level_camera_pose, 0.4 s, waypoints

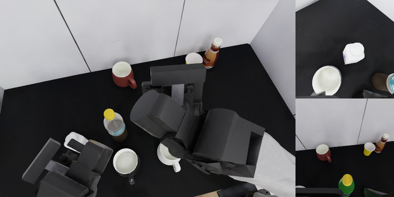R 51 442 197, -5 54 84, 100 -2 7, 74. L -188 587 53, -47 79 39, 51 -12 85, 74. Camera 749, 0 90 43, 100 0 0
R513610299495554584600498507074 L453647263453579539551488585074

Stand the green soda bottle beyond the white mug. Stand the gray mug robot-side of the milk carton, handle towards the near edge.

done
